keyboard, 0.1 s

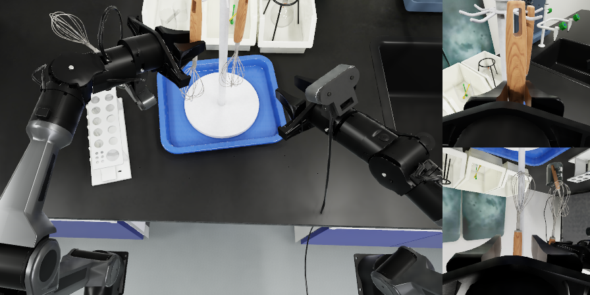R 129 506 335, -57 32 76, -80 2 -60, 39. L -46 468 408, 74 35 57, 61 1 -79, 21. Camera 807, 1 92 40, 100 -1 0

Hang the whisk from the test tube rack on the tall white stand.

L> x21
